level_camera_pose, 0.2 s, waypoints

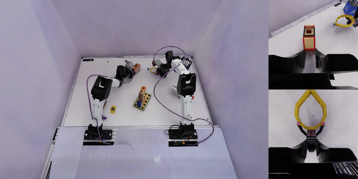R 235 907 691, -39 89 23, 43 -4 90, 29. L -25 904 730, 63 25 73, 76 0 -65, 31. Camera 953, -2 86 51, 100 2 0
R559727423461589523543496590029 L494726432563525573576500435031

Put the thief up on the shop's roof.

R560716436457576549558481579000 L493727432562527574577499436000
